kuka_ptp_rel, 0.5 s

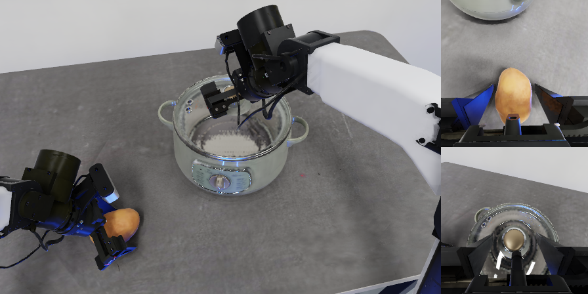R joints 19 102 88 -33 0 0, 470 -146 177, 62 21 -75, 31 -95 -1, 88. L joints -22 101 56 -22 22 44, 319 105 15, 16 -47 -87, -94 -35 2, 88. Camera -10 -23 612, 63 -13 -76, -20 -98 0

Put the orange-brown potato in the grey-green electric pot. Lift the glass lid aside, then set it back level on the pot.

R: PTP_REL {A1 0.16, A2 0.11, A3 0.20, A4 -0.23, A5 0.46, A6 -0.21}
R: GRIP(47.2)
L: PTP_REL {A1 0.01, A2 0.09, A3 -0.01, A4 0.10, A5 0.02, A6 0.04}
L: GRIP(47.0)
